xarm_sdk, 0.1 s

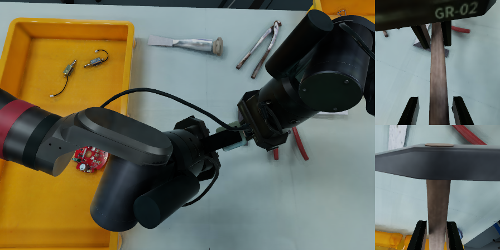R 277 -116 120, -12 21 -97, -93 -37 4, 21. L 245 -27 124, 33 -49 -81, -92 -35 -16, 42. Camera 142 34 612, 29 -3 -96, 0 -100 3
right.set_servo_cartesian([276.7, -116.2, 119.8, 177.9, 13.6, -68.9])
right.set_gripper_position(327)
left.set_servo_cartesian([244.8, -27.2, 124.0, -169.0, -34.3, -75.3])
left.set_gripper_position(665)

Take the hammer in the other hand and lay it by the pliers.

right.set_servo_cartesian([283.2, -127.1, 141.9, 178.1, 13.4, -69.0])
right.set_gripper_position(0)
left.set_servo_cartesian([242.8, -21.3, 163.2, -168.9, -34.3, -72.4])
left.set_gripper_position(846)
